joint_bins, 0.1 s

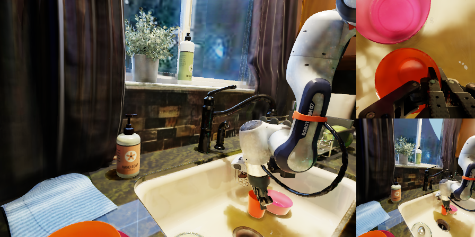R joints 8 36 -6 -134 -46 159 -15, 439 -15 66, -7 -33 -94, -88 46 -9, 6. Camera 107 596 509, 84 -51 -20, -51 -86 7

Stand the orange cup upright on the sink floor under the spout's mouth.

129 127 127 127 127 128 129 132
